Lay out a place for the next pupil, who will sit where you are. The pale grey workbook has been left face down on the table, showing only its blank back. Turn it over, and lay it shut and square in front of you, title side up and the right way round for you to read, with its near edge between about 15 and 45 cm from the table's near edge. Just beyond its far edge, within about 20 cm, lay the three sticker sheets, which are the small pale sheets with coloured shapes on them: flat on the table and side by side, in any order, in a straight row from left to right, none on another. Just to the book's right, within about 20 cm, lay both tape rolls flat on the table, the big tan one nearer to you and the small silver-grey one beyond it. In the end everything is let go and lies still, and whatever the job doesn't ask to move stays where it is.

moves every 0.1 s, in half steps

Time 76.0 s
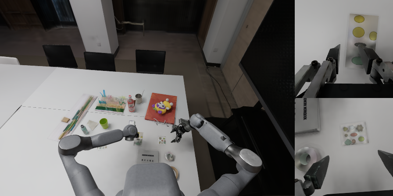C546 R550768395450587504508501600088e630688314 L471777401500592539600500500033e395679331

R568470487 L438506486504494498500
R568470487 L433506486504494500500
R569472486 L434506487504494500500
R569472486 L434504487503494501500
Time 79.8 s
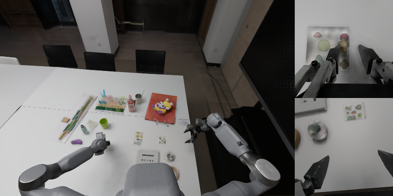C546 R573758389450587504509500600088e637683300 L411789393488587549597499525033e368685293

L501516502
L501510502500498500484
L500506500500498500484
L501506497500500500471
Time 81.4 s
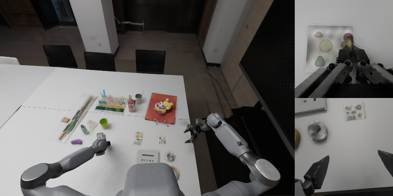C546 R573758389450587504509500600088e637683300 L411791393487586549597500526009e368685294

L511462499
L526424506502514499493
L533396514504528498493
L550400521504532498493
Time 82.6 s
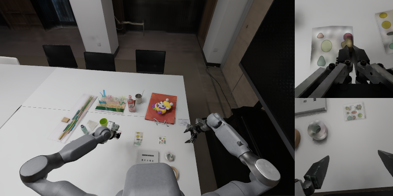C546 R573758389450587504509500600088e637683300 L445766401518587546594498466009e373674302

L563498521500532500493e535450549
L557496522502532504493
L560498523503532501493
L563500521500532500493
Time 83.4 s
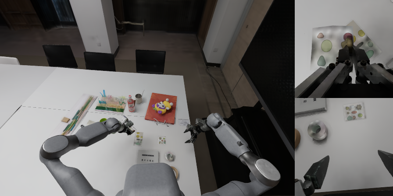C546 R573758389450587504509500600088e637683300 L471766407537587533567499426009e391659321

L563498525502532499493
L565498524502532499493e569474549
L563498525500530500493e577472547
L559496525501532502493
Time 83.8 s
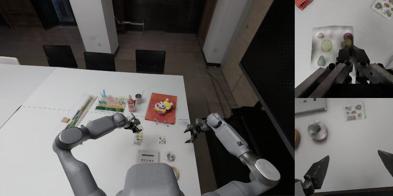C546 R573758389450587504509500600088e637683300 L486765410545586523548498412009e404656331

L556498529503532501493
L562502523503532501493
L568502521503532501493
L566508510502532499493
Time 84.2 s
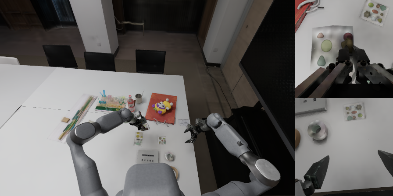C546 R573758389450587504509500600088e637683300 L499766413549587512525499403009e416658339

L562518501500530500493
L544530481500530500493
L534538466502532499493
L514544454500530500493
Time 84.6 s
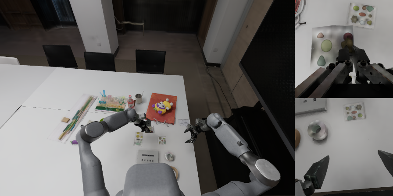C546 R573758389450587504509500600088e637683300 L507772408550586501503500400009e423662343

L503546446498530501493e492532506
L496548446500518500493e475530500
L500548445
L502552444
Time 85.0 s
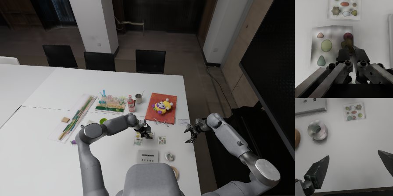C546 R573758389450587504509500600088e637683300 L506782399550587497493500400009e420667343

L501556447
L498548462
L498538476
L500518491e491520500
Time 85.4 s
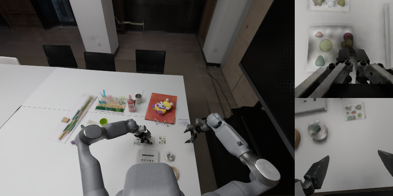C546 R573758389450587504509500600088e637683300 L506790393550586496492500400009e419670343

L500508496e490516498
L501502497498500501519
L501500497498500501519
L501500497500500500516
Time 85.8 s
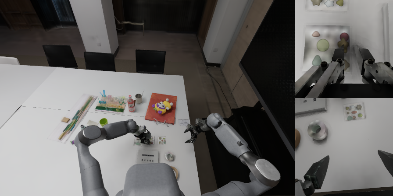C546 R573758389450587504509500600088e637683300 L506790392550586495492499400022e418671343

L498502501500500500506
L498486501
L496470502
L492434502
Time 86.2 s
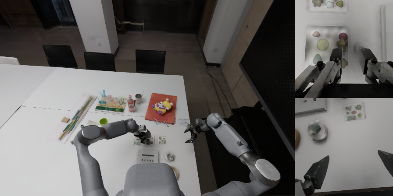C546 R573758389450587504509500600088e637683300 L505787392550587495492499400025e416669342

L488406499
L483392502e460450467
L478392498e460454463
L477402499
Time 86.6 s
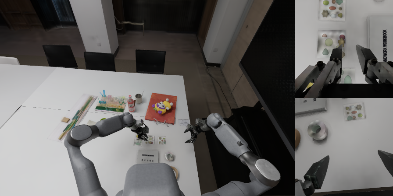C546 R573758389450587504509500600088e637683300 L501767392550587495493499400025e410660337

L478408498
L488446499
L498478501
L503498496
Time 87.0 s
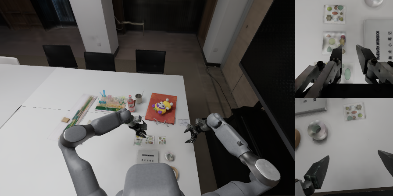C546 R573758389450587504509500600088e637683300 L498758392550587496493499400025e407655333

L503498496
L503498496
hold
hold
hold
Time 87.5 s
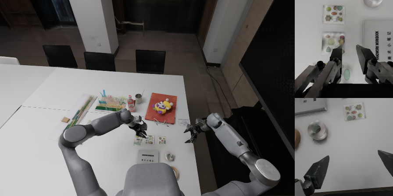C546 R573758389450587504509500600088e637683300 L499758392550586495492499400025e407655333

hold
hold
hold
hold
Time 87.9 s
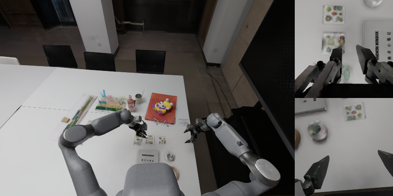C546 R573758389450587504509500600088e637683300 L499758392550586495492499400025e407655333

hold
hold
hold
hold
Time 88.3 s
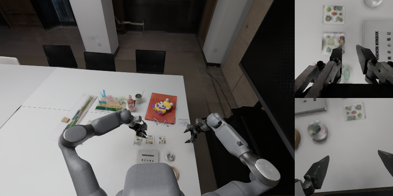C546 R573758389450587504509500600088e637683300 L499758392550586495492499400025e407655333

done
